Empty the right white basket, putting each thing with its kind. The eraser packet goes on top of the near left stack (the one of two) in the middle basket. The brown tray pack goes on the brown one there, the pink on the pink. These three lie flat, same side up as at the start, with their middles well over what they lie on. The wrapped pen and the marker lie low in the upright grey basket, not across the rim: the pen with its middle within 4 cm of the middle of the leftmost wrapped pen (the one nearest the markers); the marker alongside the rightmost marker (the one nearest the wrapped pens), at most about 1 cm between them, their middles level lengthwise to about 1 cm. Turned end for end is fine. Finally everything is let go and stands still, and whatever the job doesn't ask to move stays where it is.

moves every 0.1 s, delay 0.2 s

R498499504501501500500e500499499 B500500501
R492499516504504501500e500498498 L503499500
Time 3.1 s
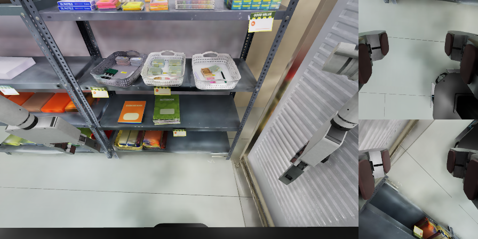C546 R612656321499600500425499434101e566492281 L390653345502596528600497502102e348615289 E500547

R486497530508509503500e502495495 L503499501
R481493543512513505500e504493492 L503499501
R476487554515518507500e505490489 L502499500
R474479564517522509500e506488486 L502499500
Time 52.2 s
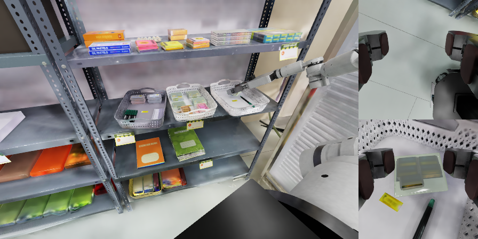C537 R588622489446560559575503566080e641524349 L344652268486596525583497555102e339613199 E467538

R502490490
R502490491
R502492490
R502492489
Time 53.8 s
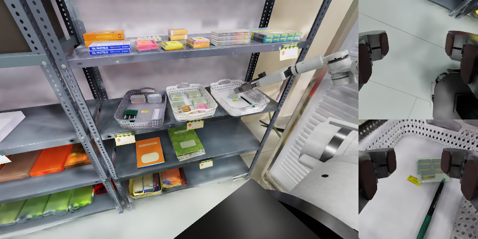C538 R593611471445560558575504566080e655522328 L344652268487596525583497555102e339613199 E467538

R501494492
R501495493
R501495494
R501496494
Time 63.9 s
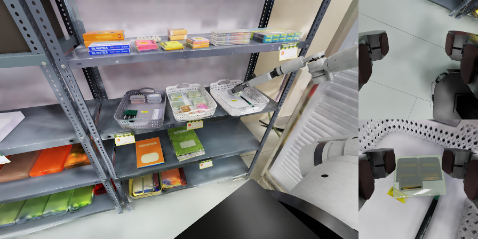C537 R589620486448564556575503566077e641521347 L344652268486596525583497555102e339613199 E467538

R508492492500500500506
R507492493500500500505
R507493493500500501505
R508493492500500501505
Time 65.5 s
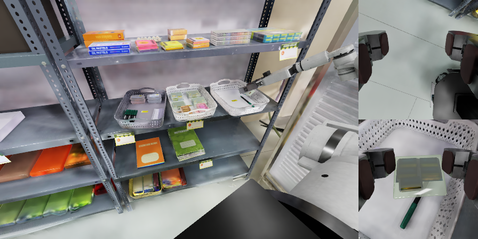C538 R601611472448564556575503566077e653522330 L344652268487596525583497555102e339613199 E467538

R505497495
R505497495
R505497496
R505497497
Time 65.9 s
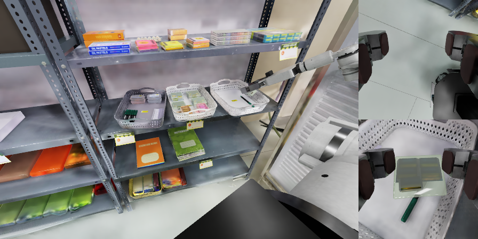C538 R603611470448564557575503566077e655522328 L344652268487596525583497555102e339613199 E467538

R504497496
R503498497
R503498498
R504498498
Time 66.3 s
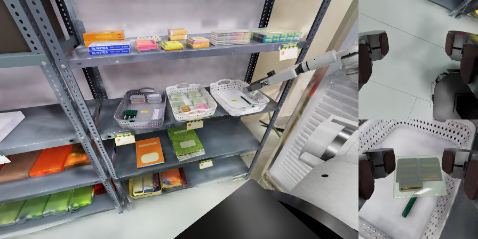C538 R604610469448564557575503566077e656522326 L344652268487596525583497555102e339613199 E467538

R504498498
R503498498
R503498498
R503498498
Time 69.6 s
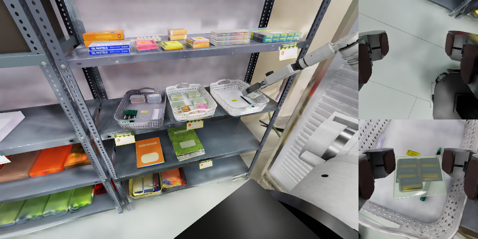C538 R603612460457575551583511554077e652513324 L344652268487596525583497555102e339613199 E467538

R491502494496506497500e490487500
R491501495496507497500e489487502
R491500496496508496500e488486502
R489499497497507496500e488486502
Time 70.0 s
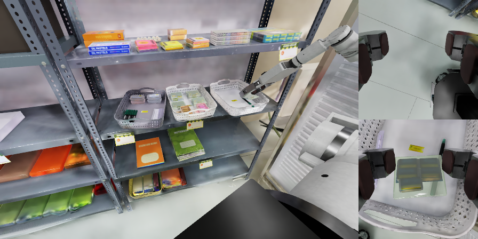C538 R599614458467581549590511542077e647507324 L344652268487596525583497555102e339613199 E467538

R489498498499507497500e487486502
R488497499500508497500e487486501
R486496500500508497500e486487503
R483493501501507497500e485487504
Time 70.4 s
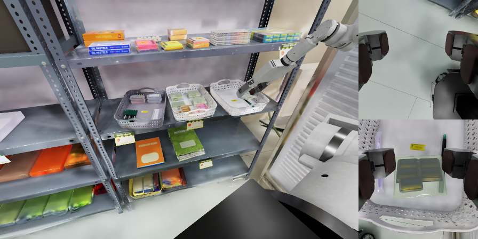C538 R595613457478584550595507529077e642501325 L344652268487596525583497555102e339613199 E467538

R481492502502506498500e485487504
R478491503503506498500e484488504
R477492503503506499500e483488504
R473491503504504500500e483488504
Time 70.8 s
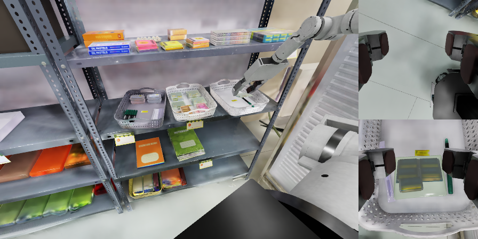C538 R588610458487583555598503518077e636496326 L344652268486596525583497555102e339613199 E467538

R472490503504504500500e483489504
R468489503505504501500e483490505
R465489502505503502500e483490504
R462490500505501502500e483491504
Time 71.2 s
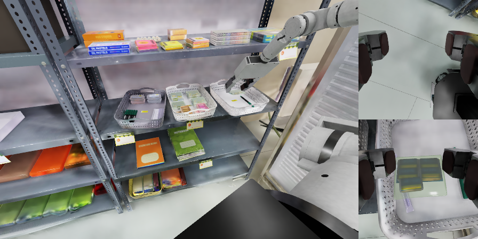C538 R576605460491578561599504510077e629491327 L344652268486596525583497555102e339613199 E467538

R461490500505501503500e483492505
R458491498504500504500e483492505
R457492497504500504500e483493504
R457493495504499504500e484493504
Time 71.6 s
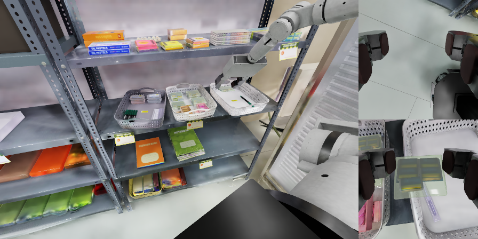C538 R560600461488573567599508508077e622487329 L344652268486596525583497555102e339613199 E467538

R456494492503498505500e485494503
R457494491503498505500e486495503
R458495490502498505500e486495503
R459497488501497505500e487496503
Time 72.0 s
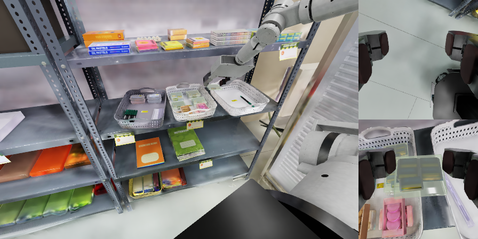C538 R542596459482568572598516509077e616485330 L344652268486596525583497555102e339613199 E467538

R462498488501497505500e488496503
R464499487501497505500e489497503
R467500487501497504500e490497503
R471500487500498504500e490498503
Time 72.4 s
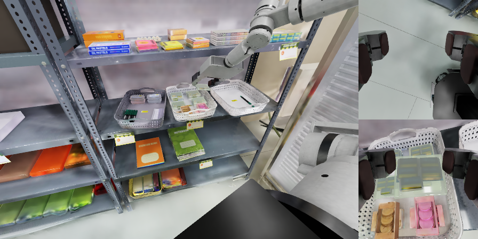C538 R527594455475565572596523513077e612483331 L344652268486596525583497555102e339613199 E467538

R474500488500498503500e492498502
R479501490500498503500e493499502
R483501491499498502500e495499501
R489502494e496499501
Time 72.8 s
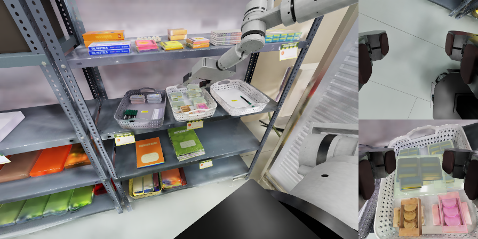C538 R513594450468562572594529517077e608482332 L344652268486596525583497555102e339613199 E467538

R494501497500499501500e497500501
R497501498e499500500
hold
hold
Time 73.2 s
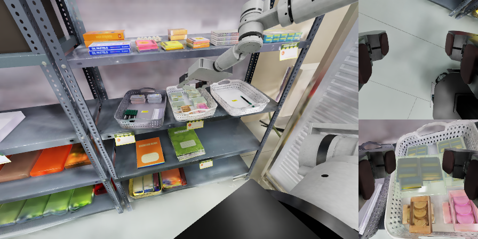C538 R510594448466562571594530518077e606482333 L344652268486596525583497555102e339613199 E467538

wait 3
R497505502
R494510504
R493512504
R493511505
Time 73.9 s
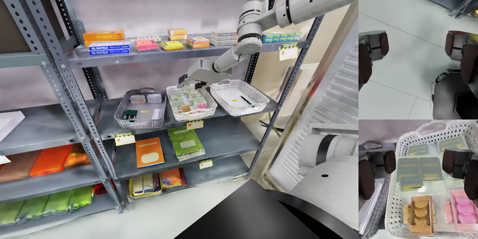C538 R508596448466562571593531518077e604482333 L344652268487596525583497555102e339613199 E467538

R493511505
R493511505
R494511505
R494511505
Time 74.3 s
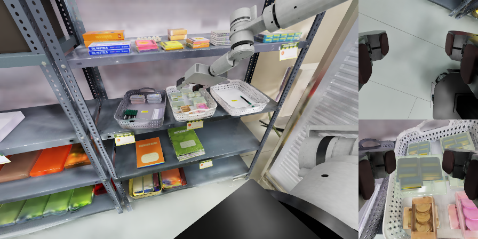C538 R505600450466562571593531518077e596482336 L344652268486596525583497555102e339613199 E467538

R493511505
R493511504
R494512504
R494512504
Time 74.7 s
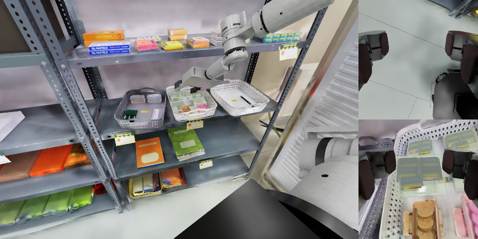C538 R503605453466562571593531518077e590482338 L344652268486596525583497555102e339613199 E467538

R493512504
R493512504
R494512504
R494512504
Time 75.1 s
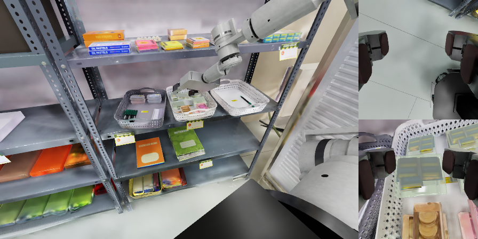C538 R500609454466562571593531518077e585484341 L344652268486596525583497555102e339613199 E467538

R494513503
R495513503
R496514502
R498514500
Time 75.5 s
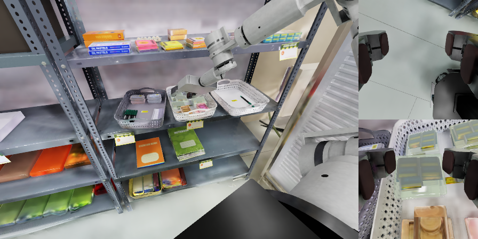C537 R498614456466562571594530518077e582487345 L344652268486596525583497555102e339613199 E467538

R498514500
R499512500
R500509499
R500506499
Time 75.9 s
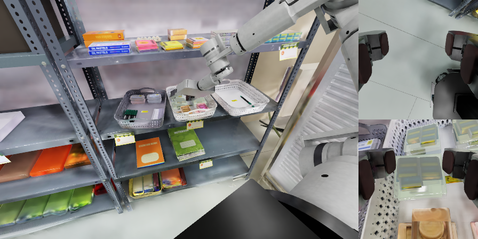C537 R497620458466562571594530519077e581491350 L344652268486596525583497555102e339613199 E467538

R500504500
R500502500500500500520
R500500500500500500520
R500499500500501500505
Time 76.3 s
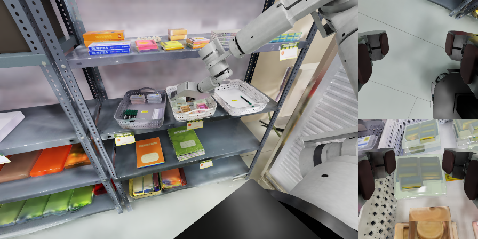C537 R497621458466562571594530519089e581492352 L344652268486596525583497555102e339613199 E467538

hold
R500497499
R500494499
R500489500500500500505
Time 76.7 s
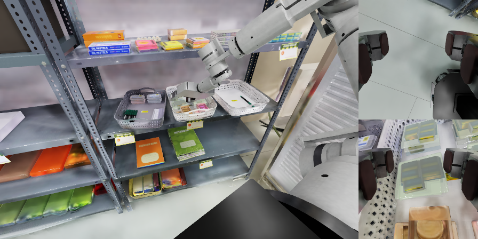C537 R497621457467562571594530518091e581492351 L344652268486596525583497555102e339613199 E467538

R500487501
R500487502
R503487501
R505486502
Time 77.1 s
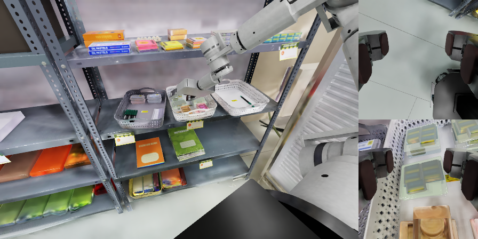C538 R497617457467562571594531517092e581489348 L344652268486596525583497555102e339613199 E467538

R504487502
R506488502
R507488502
R507489503
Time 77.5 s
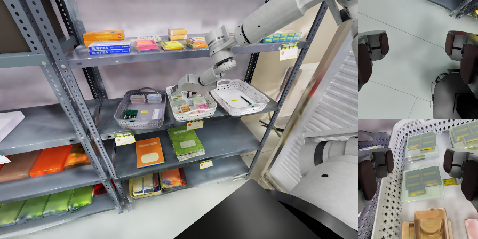C538 R499612457467562571594530517093e583486344 L344652268486596525583497555102e339613199 E467538

R507489503
R508489502
R508490502
R504495501
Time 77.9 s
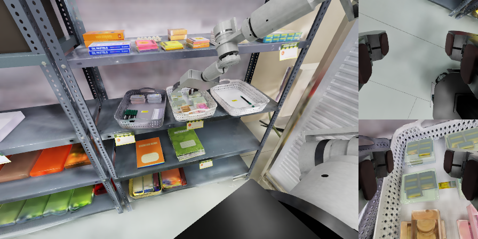C538 R502607458467562571594530518093e586484342 L344652268486596525583497555102e339613199 E467538

hold
hold
hold
R502500501e505501501
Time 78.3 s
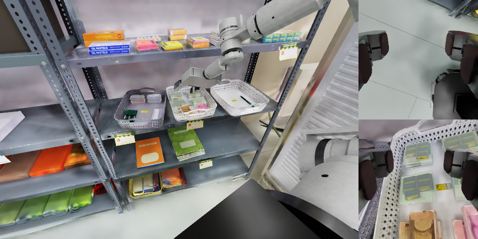C538 R503606458467562571594530517093e590484341 L344652268486596525583497555102e339613199 E467538

R506499503e506501501
R512498505500501498500e505500498
R519498507501502497500e506499497
R524497509501502497500e508499496
R530497510501502495500e510498495
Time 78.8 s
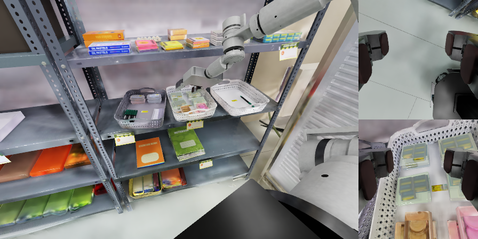C538 R507605460469562572595528517093e592484341 L344652268486596525583497555102e339613199 E467538

R535497511501503495500e511498495
R538496511501503495500e512498494
R542496510500503494500e514498493
R545496510500503494500e515498492
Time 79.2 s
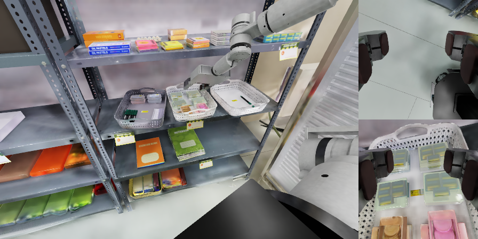C538 R522604464476564573597520514093e596484339 L344652268486596525583497555102e339613199 E467538

R546497509499503495500e516499492
R548498507499503494500e517500492
R550498506499503494500e518500492
R549500503498502494500e518501491
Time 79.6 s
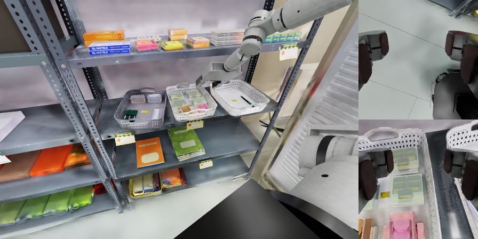C538 R539603467484566574599512510093e602483336 L344652268486596525583497555102e339613199 E467538

R549500502497503495500e519501491
R547501500497502496500e519502491
R544502499497501496500e520502490
R543503497496500497500e520503491
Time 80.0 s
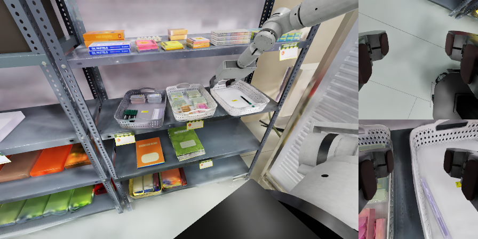C538 R563604468493570571600502507093e611484332 L344652268486596525583497555102e339613199 E467538

R540503496496500498500e520504490
R539504496496500498500e519505491
R534505495496498499500e519506491
R531505495497498500500e519506491
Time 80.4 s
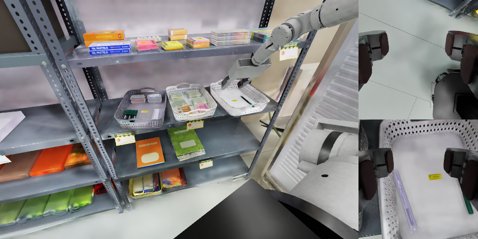C538 R580606466496575566600498509093e619486328 L344652268487596525583497555102e339613199 E467538

R529504495497498500500e518506492
R525504495497498500500e517507492
R522504495498497501500e517507493
R519504496498496502500e516507492
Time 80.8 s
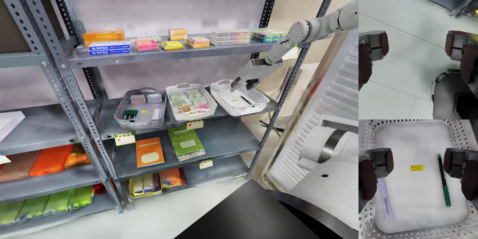C538 R592608464494578562599497513093e627489324 L344652268487596525583497555102e339613199 E467538

R518504497499497502500e515508494
R516503497500497502500e514508494
R513502497499497501500e512507495
R511502499500497501500e511507497
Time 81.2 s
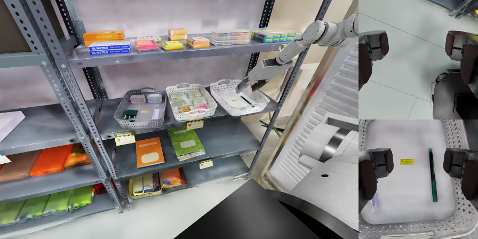C538 R600609463488578561598500519093e633492322 L344652268487596525583497555102e339613199 E467538

R509501500501497502500e510506496
R508501499500498502500e508506497
R507501500500498501500e507505498
R505501500e505504498
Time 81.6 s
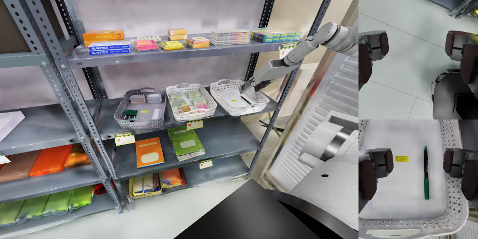C538 R603610462484578560597502524093e637494320 L344652268487596525583497555102e339613199 E467538

R503500500500499501500e504503498
R502500500e502501499
Re501500499
hold
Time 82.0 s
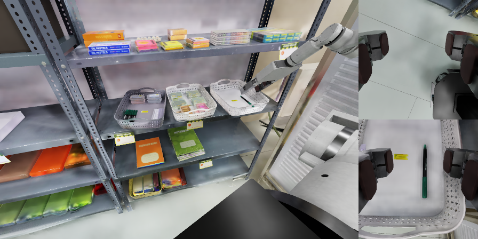C538 R604610462482578560597503526093e639496320 L344652268487596525583497555102e339613199 E467538

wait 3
R499505504500500500489
R499510507500501500489
R499511506
R499511506500500500488
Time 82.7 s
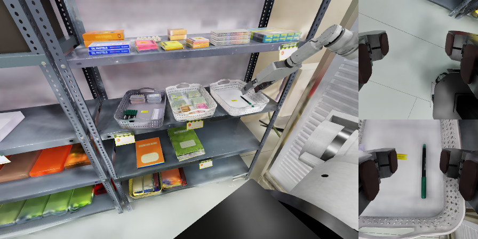C538 R605612463482578560597503525079e639497321 L344652268487596525583497555102e339613199 E467538

R500511507500501500489
R500511506
R499511506500501500489
R499512506500501500491
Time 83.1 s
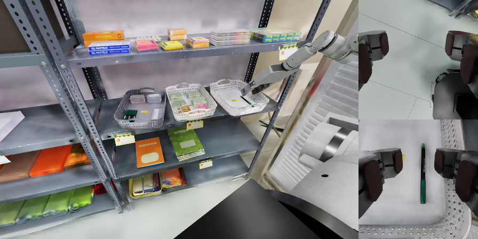C538 R605617466483578560597503524062e639498325 L344652268487596525583497555102e339613199 E467538

R499512505
R500512505
R500513505500500500505
R500512504500500500506
